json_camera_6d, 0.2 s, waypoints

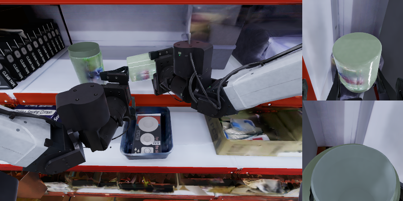R 9 -109 473, -44 -47 77, 10 82 56, 82. L -67 -42 421, 21 -62 75, -8 -78 -62, 98. Camera 332, 0 -77 -64
{"right": {"position": [0.009, -0.109, 0.473], "rotation": [0.895, -0.319, 0.313, 0.098, 0.824, 0.558], "gripper": 0.082}, "left": {"position": [-0.067, -0.042, 0.421], "rotation": [-0.973, -0.073, 0.218, -0.080, -0.780, -0.621], "gripper": 0.098}}

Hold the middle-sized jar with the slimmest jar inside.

{"right": {"position": [0.009, -0.109, 0.473], "rotation": [0.895, -0.319, 0.311, 0.100, 0.823, 0.559], "gripper": 0.042}, "left": {"position": [-0.063, -0.052, 0.414], "rotation": [-0.970, -0.034, 0.241, -0.128, -0.770, -0.625], "gripper": 0.098}}
